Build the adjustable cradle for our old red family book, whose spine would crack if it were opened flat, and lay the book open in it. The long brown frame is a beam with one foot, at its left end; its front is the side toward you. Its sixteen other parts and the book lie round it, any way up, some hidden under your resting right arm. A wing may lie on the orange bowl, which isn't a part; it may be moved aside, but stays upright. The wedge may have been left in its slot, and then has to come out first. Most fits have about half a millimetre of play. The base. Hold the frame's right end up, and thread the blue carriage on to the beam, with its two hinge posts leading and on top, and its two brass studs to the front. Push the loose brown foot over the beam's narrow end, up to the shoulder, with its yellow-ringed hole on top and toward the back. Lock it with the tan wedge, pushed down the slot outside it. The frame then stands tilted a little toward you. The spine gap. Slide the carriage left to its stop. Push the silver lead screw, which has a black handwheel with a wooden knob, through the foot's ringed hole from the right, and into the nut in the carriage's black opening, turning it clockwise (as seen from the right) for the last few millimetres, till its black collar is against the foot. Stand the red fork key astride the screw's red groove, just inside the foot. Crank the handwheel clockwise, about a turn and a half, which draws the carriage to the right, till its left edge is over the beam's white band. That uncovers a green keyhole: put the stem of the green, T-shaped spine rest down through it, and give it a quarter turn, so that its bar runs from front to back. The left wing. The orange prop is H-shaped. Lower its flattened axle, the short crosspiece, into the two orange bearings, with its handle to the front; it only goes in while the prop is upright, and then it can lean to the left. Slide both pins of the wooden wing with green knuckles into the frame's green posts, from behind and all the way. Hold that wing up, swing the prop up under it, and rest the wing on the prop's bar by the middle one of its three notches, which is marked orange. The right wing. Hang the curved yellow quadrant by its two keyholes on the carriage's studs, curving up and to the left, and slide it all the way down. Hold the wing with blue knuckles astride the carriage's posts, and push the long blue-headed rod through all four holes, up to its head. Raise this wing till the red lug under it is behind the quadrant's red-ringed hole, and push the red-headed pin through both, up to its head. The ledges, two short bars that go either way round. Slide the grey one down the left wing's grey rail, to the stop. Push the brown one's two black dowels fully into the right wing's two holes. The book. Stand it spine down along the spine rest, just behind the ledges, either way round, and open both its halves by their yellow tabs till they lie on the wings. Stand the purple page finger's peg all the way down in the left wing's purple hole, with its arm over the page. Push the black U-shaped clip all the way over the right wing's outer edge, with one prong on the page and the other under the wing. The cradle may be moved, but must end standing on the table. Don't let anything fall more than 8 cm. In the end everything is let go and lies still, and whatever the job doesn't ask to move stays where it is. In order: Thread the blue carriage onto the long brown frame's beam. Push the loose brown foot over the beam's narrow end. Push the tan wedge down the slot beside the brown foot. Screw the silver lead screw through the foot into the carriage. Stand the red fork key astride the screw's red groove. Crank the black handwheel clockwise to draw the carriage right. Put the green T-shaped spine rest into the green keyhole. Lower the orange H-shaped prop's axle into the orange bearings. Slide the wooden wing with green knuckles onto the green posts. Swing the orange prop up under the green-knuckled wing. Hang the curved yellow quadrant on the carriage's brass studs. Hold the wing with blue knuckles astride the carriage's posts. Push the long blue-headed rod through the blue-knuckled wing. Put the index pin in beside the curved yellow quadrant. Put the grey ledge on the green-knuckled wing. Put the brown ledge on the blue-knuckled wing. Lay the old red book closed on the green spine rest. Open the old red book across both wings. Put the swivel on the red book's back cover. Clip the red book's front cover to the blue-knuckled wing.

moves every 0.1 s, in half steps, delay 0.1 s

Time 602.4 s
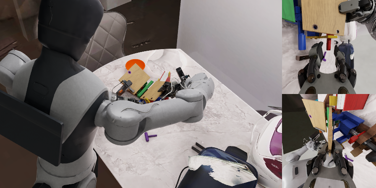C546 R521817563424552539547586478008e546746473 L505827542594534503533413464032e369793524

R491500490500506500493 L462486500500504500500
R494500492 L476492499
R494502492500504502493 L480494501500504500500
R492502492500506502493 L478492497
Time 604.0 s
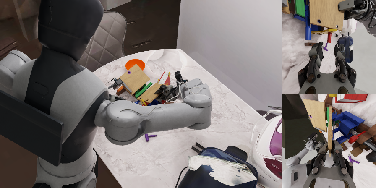C546 R517817559428551547544586473008e551743463 L491824540593535493530413460032e356788527

R496500498
R496500498
R496500498
R496500498
R496500498
R496500498
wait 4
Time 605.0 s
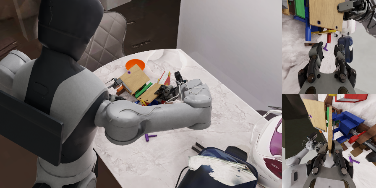C546 R517817558428551547544586473008e551743463 L492824541593535493529413460032e356788527

hold
R500500500500502500518
R500500500500502500518
R504500502500500500514
R510500503
R510500505
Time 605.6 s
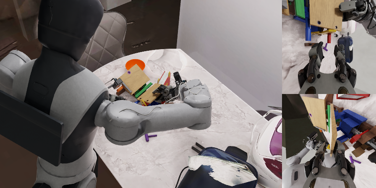C546 R515817558428551547543586473024e551743463 L492824541593535493529413460032e356788527

R508500504
R508500504
R506500504
R506500504
R508500504
R508500504
R506500504
R506500504
R508500504
R508500504
R522488491500502498523
R535476476502502498523
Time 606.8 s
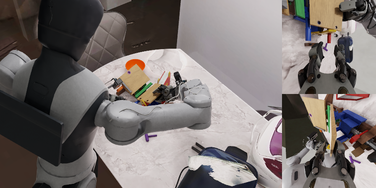C546 R516817557427551547543586473029e551742462 L492824541593535493529413460032e356788527

R559474473505496488514
R571478474509490480500
R561480487509492483500
R563488489511490479500
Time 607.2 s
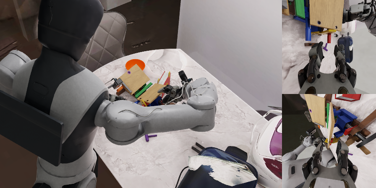C546 R524813552429555544551583479047e553739458 L492824541593535493529413460032e356788527

R571496488513484471500
R576498492513484471500
R570504496513484471500e500502502
R562512501512484469500e498506506
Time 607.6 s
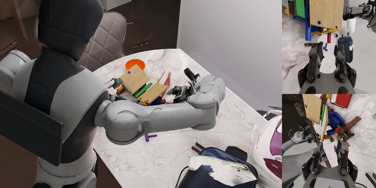C546 R537813548434564540568573493047e553736458 L492824541593535493529413460032e356788527

R556514505515484471500
R554518505515482473500
R554520505515482471500
R554524505513484471500
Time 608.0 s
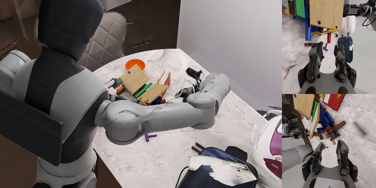C546 R547816548443573538581558511047e553737459 L492824541593535493529413460032e356788527

R550522505513484471500
R551524509513484471500
R548526507513482471500
R545532510513482471500
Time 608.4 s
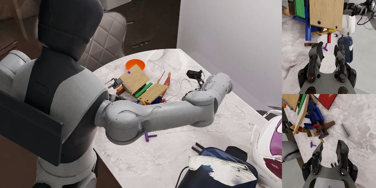C546 R557822549454580538588538528047e552738462 L492824541593535493529413460032e356788527

R541536512513482473500e492526508
R535544516513482473500e491532513
R529546523515484475500
R515530513507490486500
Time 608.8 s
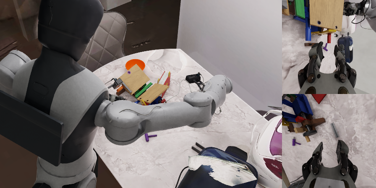C546 R565830551466585540589515544047e551741464 L492824541593535493529413460032e356788527

R509526512505494490500
R511530515505494488500
R509534512503494490500
R509526512504494492500
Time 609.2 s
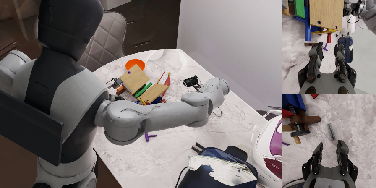C546 R566836554471586541587506550047e549745467 L492824541593535493529413460032e356788527

R508518508504496494500
R504514506
R502514506
R502514508
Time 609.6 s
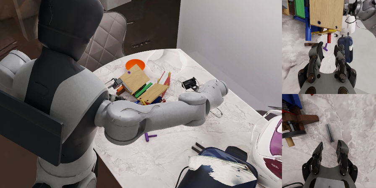C546 R566840556472586542585502552047e547747470 L492824541593535493529413460032e356788527

R502514508
R502514506
R502512504
R502506502
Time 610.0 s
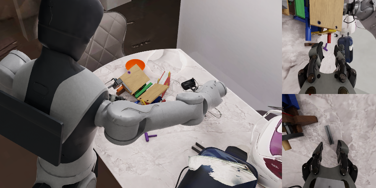C546 R566842557472586542585502552047e545749472 L492824541593535493529413460032e356788527

R504502500
R506500500
R506500500
R506500500
R506500500
R506500500
hold
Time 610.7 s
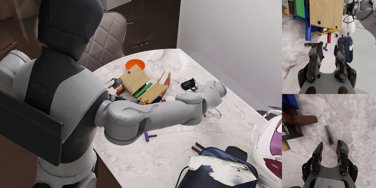C546 R566843557473586542585502552047e545749473 L492824541593535493529413460032e356788527

hold
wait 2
R500508504
R500516508500500498500
R498514506
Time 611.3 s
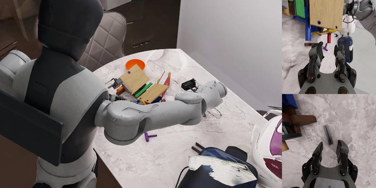C546 R566844558473586542585501552047e544750474 L492824541593535493529413460032e356788527

R496512506
R498512506
R496514506
R496512504
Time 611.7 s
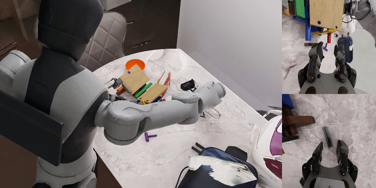C546 R566846559473587542585501552047e541753477 L492824541593535493529413460032e356788527

R496512504
R496512504
R498508502
hold
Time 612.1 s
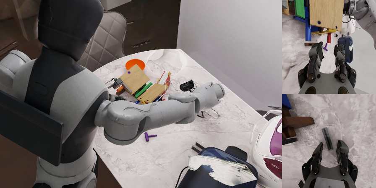C546 R565848560473587542585501552047e539755479 L492824541593535493529413460032e356788527

hold
hold
R500500500500500500460
R500500500500500500460
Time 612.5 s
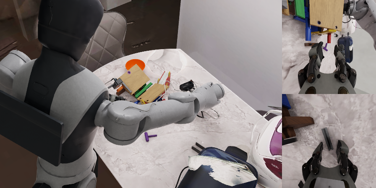C546 R565848560473587542585501552040e539755479 L492824541593535493529413460032e356788527

R500500500500500500466
R500500500500500500484
R500500500500500500483
R500500500500500500483
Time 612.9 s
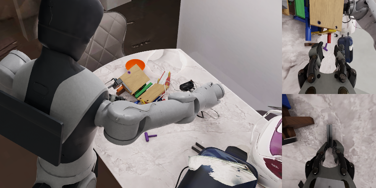C546 R565848560473587542585501552017e539755479 L492824541593535493529413460032e355788527

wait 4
R500484498 L474488509496504492500
R500468498 L449476517491506486500
R504458500 L439482527493504490500
R504442492504504506490 L441478523493506490500
R499430480505504512490 L441476523493506488500
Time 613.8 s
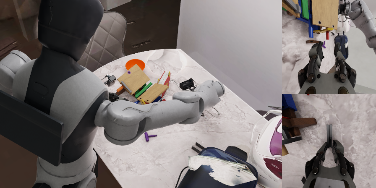C546 R564843559472587542585502552017e544750474 L482819543596526487520409464032e348784528

R503426474505504512490 L441478523493504488500
R497426474505504514490 L439480521491504488500
R489428473505504518490 L437480523491506488500
R487430473503504518490 L439482525493506490500
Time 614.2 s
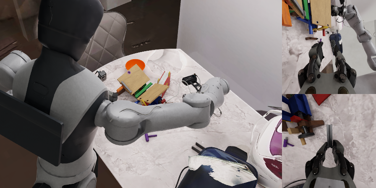C546 R562830554465583544586510550017e551742463 L470812547597515481508405469032e340778528

R479434475503504518490 L441480527493504490500e474482493
R469434478503504518490 L439478525493504488500e476482491
R467438476503504518490 L439480525493504488500
R461442480501504520490 L439482525491504488500
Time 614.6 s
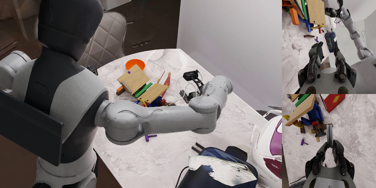C546 R556818548455577546585522548017e554737454 L458807551597504476498404473032e334774528

R453448480499504522490 L439480525491504488500
R451454483499504520490 L441482525493506490500
R447460483497504520490e504502462 L447482521493506490500
R441462485497504522490e502508466 L455482520493504490500
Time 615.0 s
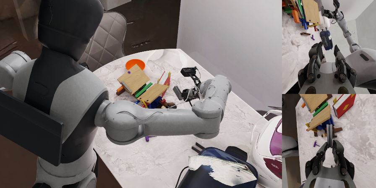C546 R546808545445569547582535545017e555735447 L446801555596494471488403480032e331770529

R437464487497504524490 L459480520495504490500
R437470485495502522490 L486490509e503510490
R435470487495502522490 L514496501e509522483
R435470489495502520490 L524496493
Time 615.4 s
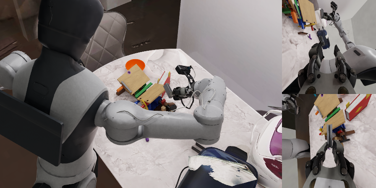C546 R533802542435560546576551541017e556735442 L441798558594488469482403483032e330769530

R435472489493500520490 L514496495
R433472489493500522490 L506498500
R435474489493500520490
R433478487491498520490e500514492
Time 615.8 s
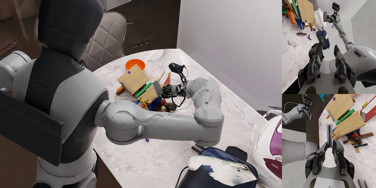C546 R519796541427551544567564537017e556735440 L443798557594488469482403483032e331771528

R429482490489498521490e498518496
R429482492491500522490 Le503510490
R428484494491498520490 Le503510488
R426488496491496520490
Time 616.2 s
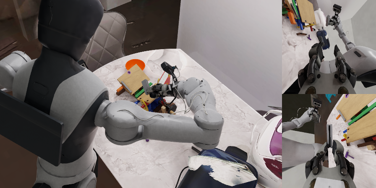C546 R505792539419543541556576532017e556738439 L444798557594488469482403483032e332772528

R426490498491496518490
R426498498489496519490
R424498500489496519490
R424502500489496517490
